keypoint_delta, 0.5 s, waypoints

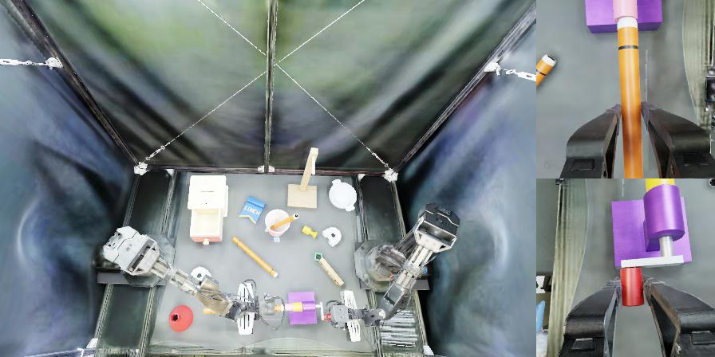R 240 1121 28, -64 77 -2, -2 1 100, 17. L -6 1119 53, 47 88 0, 3 -1 -100, 20. Camera 1225, 2 89 45, 100 -3 0

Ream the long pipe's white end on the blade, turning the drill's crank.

R498499499501500472499500529 L500500500499500520500500481
